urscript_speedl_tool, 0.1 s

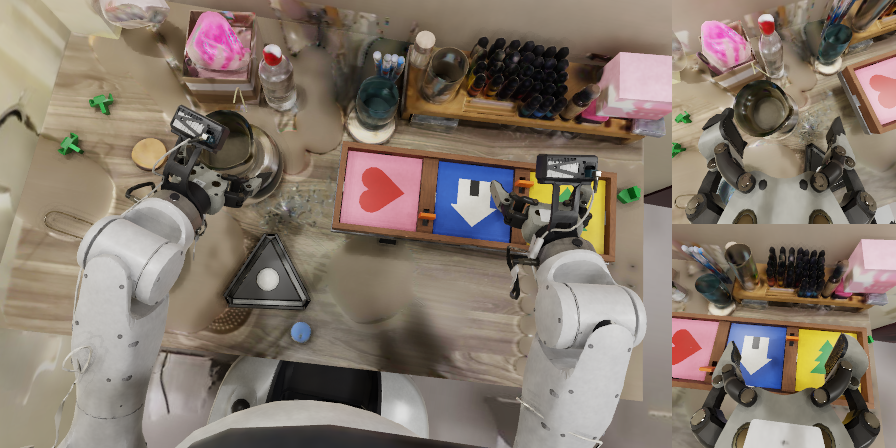R 304 710 188, 2 57 82, 100 -1 -2, 121. L -161 713 231, 33 61 72, 90 3 -44, 114. Camera 913, 0 99 17, 100 0 0

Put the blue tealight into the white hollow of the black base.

speedl(in_tool([0.000, 0.000, 0.000, 0.00, 0.00, 0.00]), a=5) # right
rq_move(0) # right
speedl(in_tool([-0.184, 0.165, -0.056, -0.46, -0.29, 0.48]), a=5) # left
rq_move(46) # left
